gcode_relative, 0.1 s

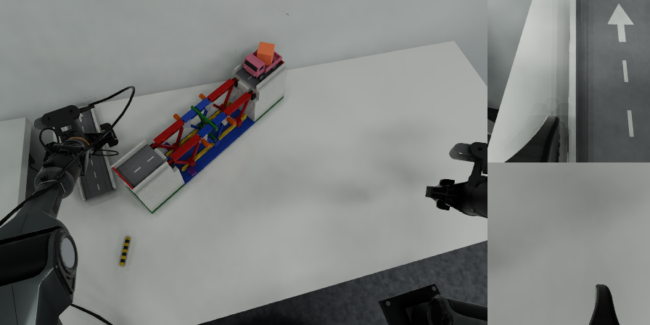R 206 -395 126, 37 -17 -91, -42 -91 0, 44. L 582 326 32, 67 10 -73, 16 -99 1, 100. Camera 98 54 740, 41 -11 -90, -26 -97 0

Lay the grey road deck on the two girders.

T1 G91 G1 X0.0 Y0.0 Z0.0 A0.0 B0.0 C0.0 S44.2
T2 G91 G1 X0.0 Y0.0 Z0.0 A0.0 B0.0 C0.0 S99.8
